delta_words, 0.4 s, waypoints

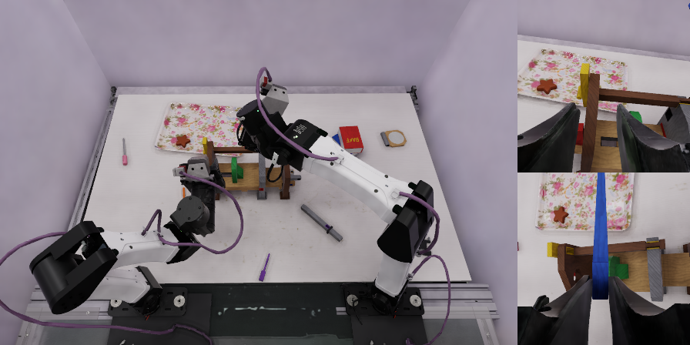R -21 685 536, -21 56 80, 92 38 -2, 14. L -129 749 496, -5 -12 99, 99 -14 3, 38. Camera 952, 0 85 53, 100 0 0

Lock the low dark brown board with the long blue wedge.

R left 11 down 49 near 114 tipnear 5 ccw 7 tipleft 2 close 14 L left 4 down 65 near 7 tipnear 7 cw 1 tipleft 7
